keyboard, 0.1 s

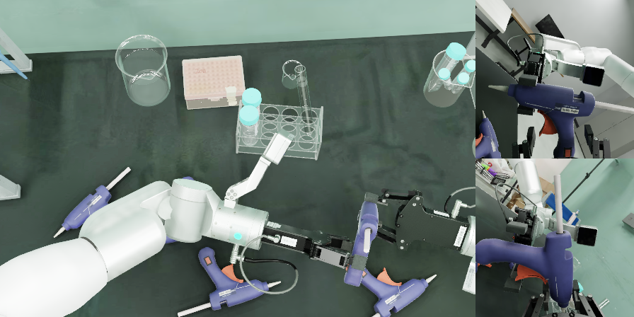R 196 873 342, -96 0 28, 20 -71 68, 30. L 168 877 276, 96 -1 -27, -15 -85 -50, 68. Camera 1071, 0 90 44, 100 0 0

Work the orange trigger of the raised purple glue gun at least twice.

R> x30 L> x1
